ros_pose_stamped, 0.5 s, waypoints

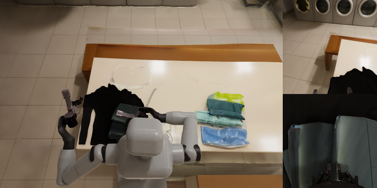R 307 128 81, 12 48 -87, 97 -26 0, 14. L 422 491 291, 82 21 -52, 25 -97 0, 71. Camera -139 27 1406, 47 -2 -88, -1 -100 1
right_pose: {position: {x: 0.3075, y: 0.1276, z: 0.0809}, orientation: {x: -0.768, y: -0.587, z: -0.201, w: 0.157}}
right_gripper: {position: 0.0136}
left_pose: {position: {x: 0.4216, y: 0.4906, z: 0.2911}, orientation: {x: -0.866, y: -0.112, z: -0.484, w: 0.061}}
left_gripper: {position: 0.0706}

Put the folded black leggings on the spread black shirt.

right_pose: {position: {x: 0.3115, y: 0.1305, z: 0.0847}, orientation: {x: -0.767, y: -0.585, z: -0.210, w: 0.158}}
right_gripper: {position: 0.0353}
left_pose: {position: {x: 0.4216, y: 0.4905, z: 0.2909}, orientation: {x: -0.866, y: -0.111, z: -0.484, w: 0.062}}
